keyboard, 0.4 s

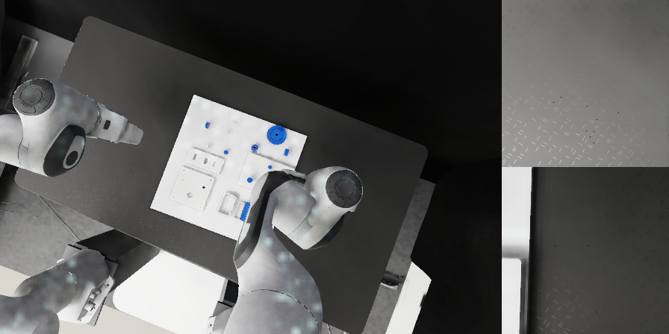R 168 799 -19, 1 100 -1, 95 -1 -32, 43. L -374 768 141, 0 100 -1, 94 -1 -35, 28. Camera 910, 0 100 5, 100 0 0

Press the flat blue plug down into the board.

R> d19 r10 s50 L> z2
